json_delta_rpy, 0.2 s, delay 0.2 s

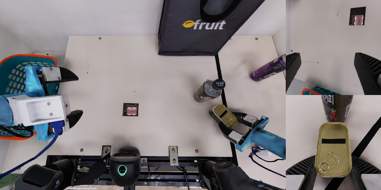R 189 -372 175, 53 47 -70, 66 -75 -1, 53. L 238 173 375, 41 -34 -84, -91 -5 -42, 87. Camera 141 -25 731, 28 1 -96, 1 -100 -1

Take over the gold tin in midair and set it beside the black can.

{"right": {"grip": 0.76}}
